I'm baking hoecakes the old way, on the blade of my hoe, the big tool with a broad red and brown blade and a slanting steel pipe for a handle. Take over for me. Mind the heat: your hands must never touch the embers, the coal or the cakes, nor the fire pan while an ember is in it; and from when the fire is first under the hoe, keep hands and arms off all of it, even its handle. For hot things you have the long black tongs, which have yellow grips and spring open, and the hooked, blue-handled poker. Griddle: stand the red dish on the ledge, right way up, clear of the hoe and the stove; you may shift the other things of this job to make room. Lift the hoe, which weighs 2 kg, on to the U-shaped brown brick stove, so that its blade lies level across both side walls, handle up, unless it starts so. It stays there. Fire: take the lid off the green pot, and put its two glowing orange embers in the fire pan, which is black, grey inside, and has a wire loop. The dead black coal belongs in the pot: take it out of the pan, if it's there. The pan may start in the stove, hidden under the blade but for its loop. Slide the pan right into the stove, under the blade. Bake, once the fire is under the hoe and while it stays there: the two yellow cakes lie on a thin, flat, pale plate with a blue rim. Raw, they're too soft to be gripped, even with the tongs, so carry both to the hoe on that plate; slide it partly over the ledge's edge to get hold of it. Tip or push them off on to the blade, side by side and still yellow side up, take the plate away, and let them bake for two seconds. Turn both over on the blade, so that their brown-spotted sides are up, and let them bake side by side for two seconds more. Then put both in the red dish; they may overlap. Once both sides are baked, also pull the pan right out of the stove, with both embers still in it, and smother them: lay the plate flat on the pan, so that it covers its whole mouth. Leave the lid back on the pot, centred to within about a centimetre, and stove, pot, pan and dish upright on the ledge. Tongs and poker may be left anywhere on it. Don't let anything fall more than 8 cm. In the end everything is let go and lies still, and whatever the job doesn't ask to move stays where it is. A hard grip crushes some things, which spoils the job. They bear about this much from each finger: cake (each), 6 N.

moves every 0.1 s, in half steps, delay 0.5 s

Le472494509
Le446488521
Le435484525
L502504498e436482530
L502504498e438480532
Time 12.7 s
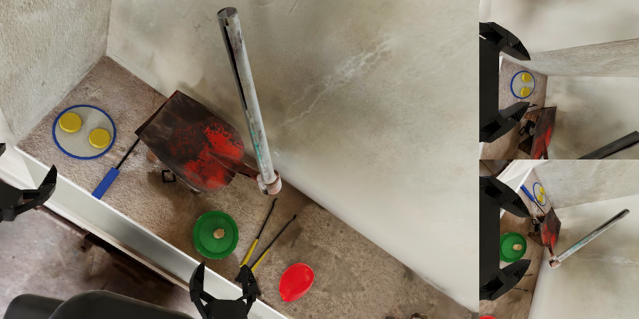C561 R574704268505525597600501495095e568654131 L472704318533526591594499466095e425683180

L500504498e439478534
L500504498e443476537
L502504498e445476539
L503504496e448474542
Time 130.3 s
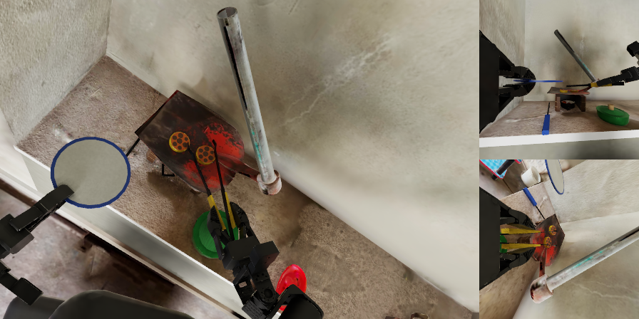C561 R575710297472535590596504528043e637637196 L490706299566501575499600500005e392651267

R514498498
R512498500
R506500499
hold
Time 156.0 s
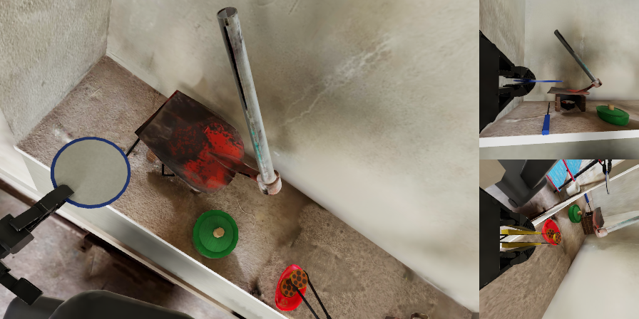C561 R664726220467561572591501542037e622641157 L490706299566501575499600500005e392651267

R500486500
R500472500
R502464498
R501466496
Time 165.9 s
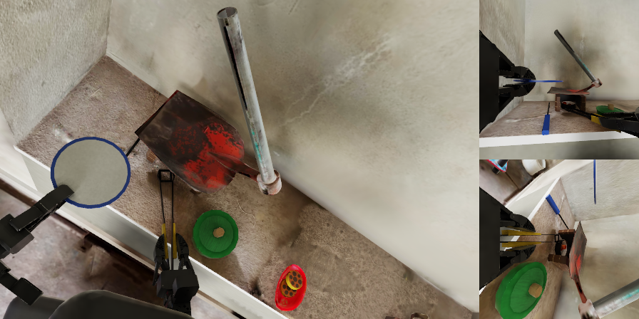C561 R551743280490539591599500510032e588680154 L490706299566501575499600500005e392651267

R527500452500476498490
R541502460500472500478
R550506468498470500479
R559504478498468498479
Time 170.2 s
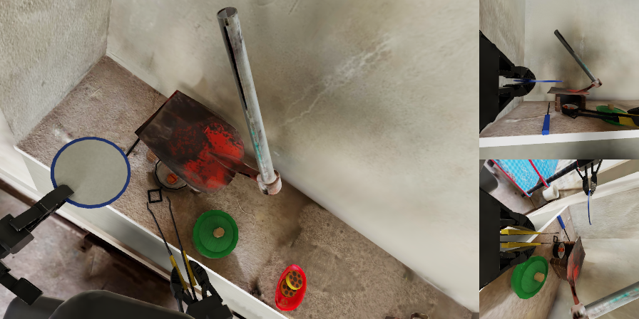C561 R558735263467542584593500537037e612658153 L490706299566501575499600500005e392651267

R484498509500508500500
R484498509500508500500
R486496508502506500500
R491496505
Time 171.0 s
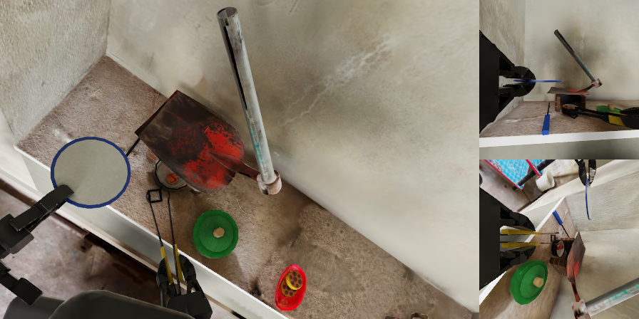C561 R551734267479543588597500523037e603665150 L490706299566501575499600500005e392651267

hold
R500514500
R500524500
R498526500498500500500
R498518500
R498516500
R500516500
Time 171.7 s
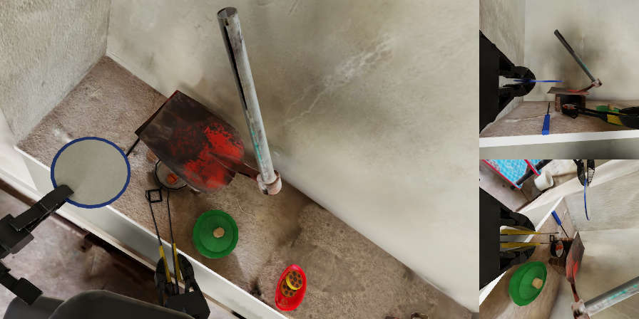C561 R550734267479542589597500522037e602666150 L490706299566501575499600500005e392651267

R500516500
R500514500
R498514500
R498508500500500500463
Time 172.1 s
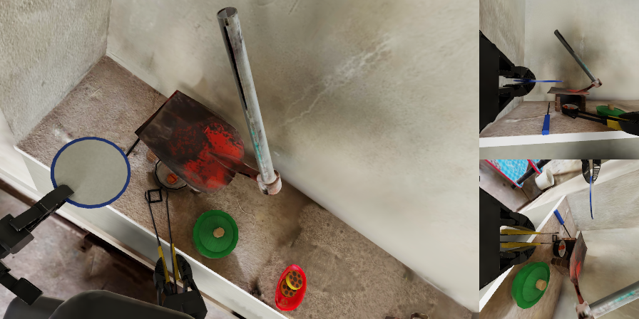C561 R550739267480542588598500522037e600669151 L490706299566501575499600500005e392651267

R498504500500500500463
R500500500500500500468
R500500500500500500468
R500500500500500500468
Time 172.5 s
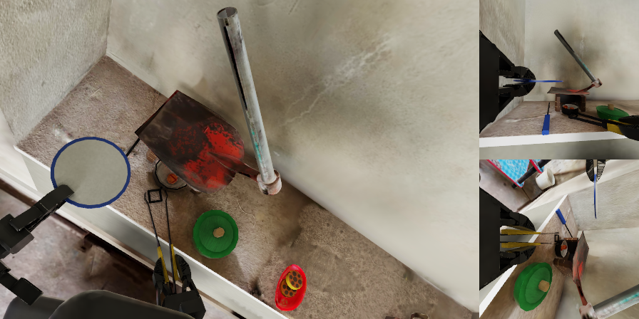C561 R550742268480542588598500522037e599670151 L490706299566501575499600500005e392651267

hold
hold
hold
hold
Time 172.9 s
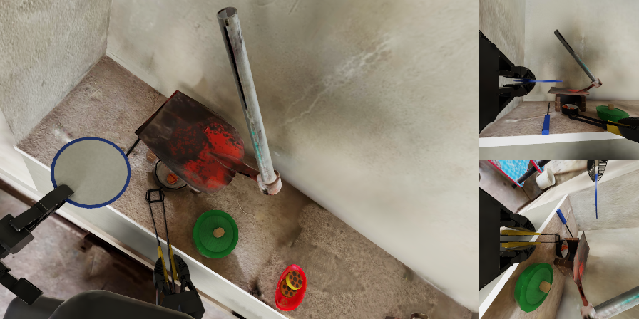C561 R550742268480542588598500522033e598670151 L490706299566501575499600500005e392651267

R495500483500498500490
R491500468500496500490
R500504453498488500490
R509504447498482500490
R533504459498474500490
R550504470498470500490
R564504485498468498490
R563504489498466498490
R566504495501464496490
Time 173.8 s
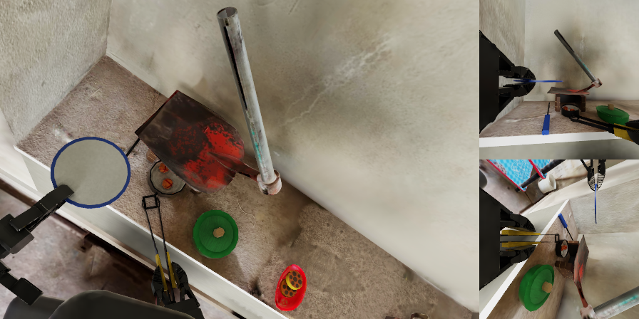C561 R550742261475542587596500527032e602666150 L490706299566501575499600500005e392651267

R567506497500464498490
R562506505500468498490
R555504510501472496490
R541502509501478496490
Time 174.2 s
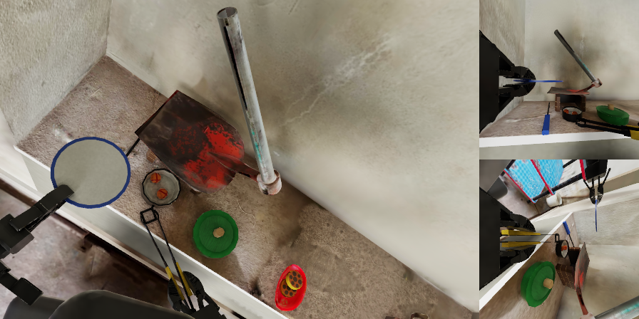C561 R559742256456542579588501548032e614657156 L490706299566501575499600500005e392651267

R533502510500484498490
R517502505498492500514
R508502501
Re497502495
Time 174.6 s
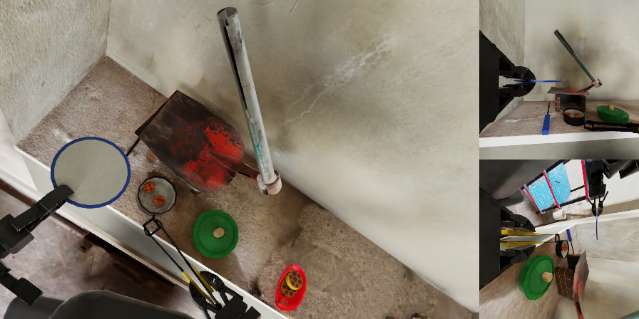C561 R570742256438542566573501568032e623653165 L490706299566501575499600500005e392651267

R500502498500500500494e495504495
R500502500500502500490
R500500500500500500491
R500500500500500500495
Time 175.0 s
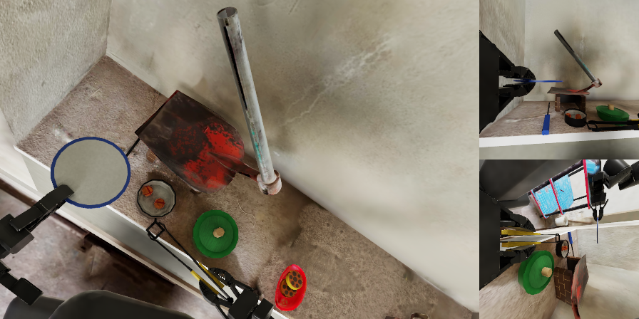C561 R575742257432542560566500575036e625654169 L490706299566501575499600500005e392651267

hold
hold
hold
R500486498
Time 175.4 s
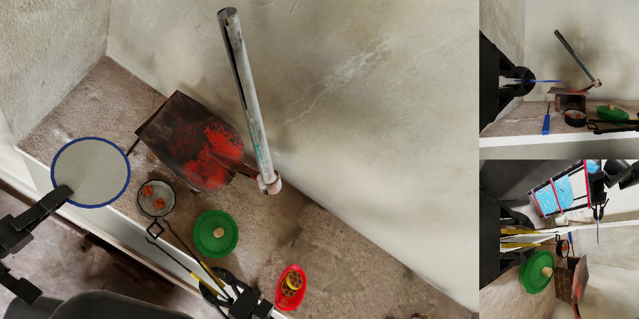C561 R576742257432542560566500575039e625654168 L490706299566501575499600500005e392651267

R500470498
R500462500
R498462500
R496478497
R496492497
hold
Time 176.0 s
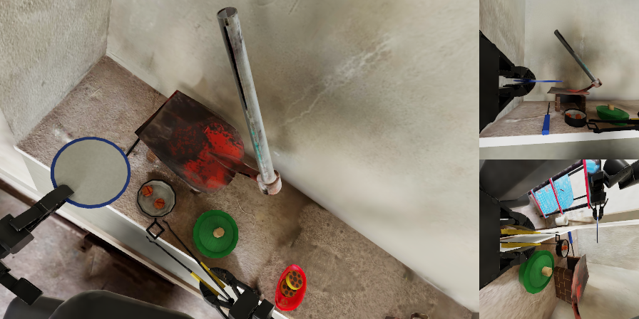C561 R576741257433542560567500574038e626652169 L490706299566501575499600500005e392651267

hold
hold
R509490495502512500500
R518482489502524500500
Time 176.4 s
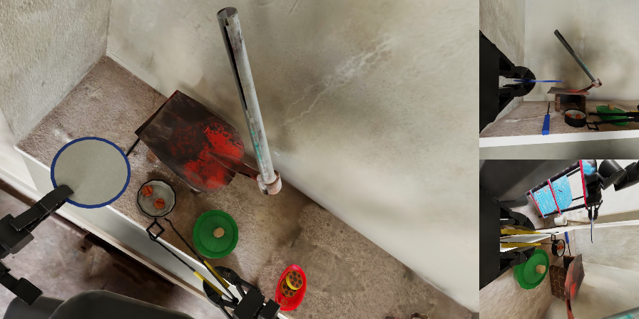C561 R576735257432542560566500575038e629645172 L490706299566501575499600500005e392651267

R520478477502530502500
R522474475504534501500
R524474476502538500500
R526472478502538502500
R527474484504536501500
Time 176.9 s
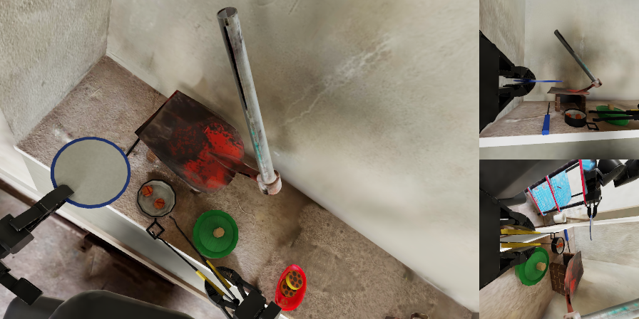C561 R577733257437542565571499570038e629643170 L490706299566501575499600500005e392651267

R528480489504538501500
R529488497504536501500 L520520491
R528496501504534503500 L542540483
R519498505504522501500 L538534482
